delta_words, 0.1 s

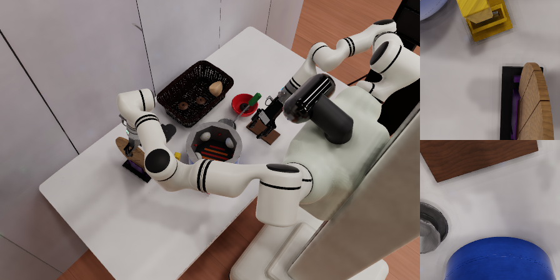R 161 1043 687, -53 80 -29, 47 0 -88, 46. L -251 1032 607, -21 97 16, -58 1 -81, 45. Camera 1202, 0 85 53, 100 0 0

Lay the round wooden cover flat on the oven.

R right 0 tipaway 0 close 1 L down 5 away 1 tipaway 0 close 44
